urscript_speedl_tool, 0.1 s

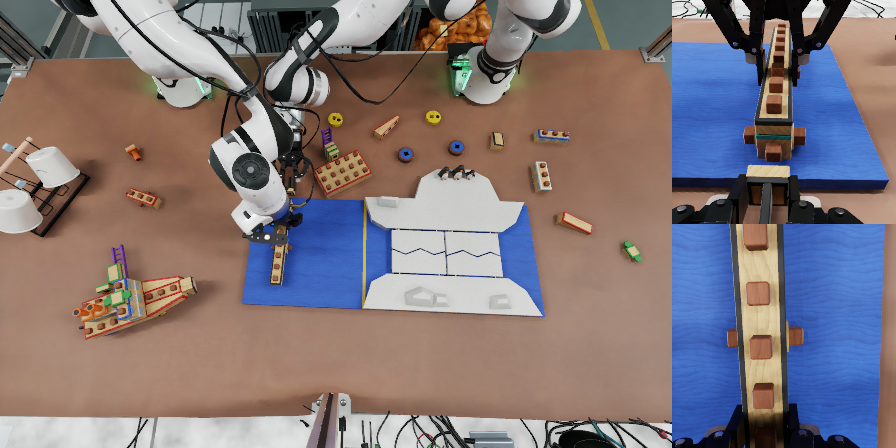R -169 876 304, -1 100 3, -100 -1 7, 32. L -160 898 437, -5 49 -87, -100 -1 5, 31. Camera 936, -2 94 33, 100 2 0

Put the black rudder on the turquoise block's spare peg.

speedl(in_tool([0.000, 0.000, 0.000, 0.00, 0.00, 0.00]), a=5) # right
rq_move(255) # right
speedl(in_tool([0.004, 0.001, 0.002, 0.00, 0.00, 0.00]), a=5) # left
rq_move(255) # left
